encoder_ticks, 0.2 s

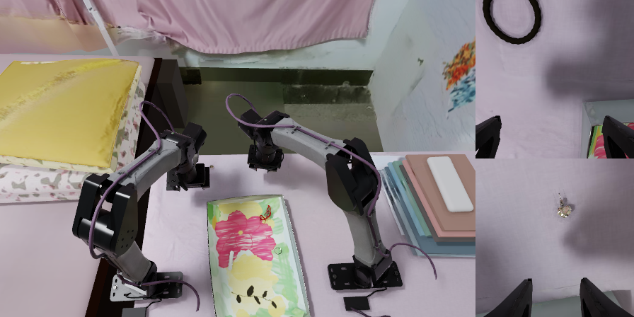R joints 38 125 102 -65 0 50, 338 -45 72, 2 3 -100, -20 -98 -4, 35. L joints -24 99 70 -61 0 -26, 276 185 90, 0 0 -100, 3 -100 0, 75. Camera -107 43 912, 50 -1 -86, -4 -100 -2
2478,3470,3209,1310,2043,2611,35,1771,3173,2839,1356,2052,1755,75

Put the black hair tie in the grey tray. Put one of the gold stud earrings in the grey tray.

2438,3562,3351,1224,2048,2410,34,1874,3291,2947,1362,2046,1882,76
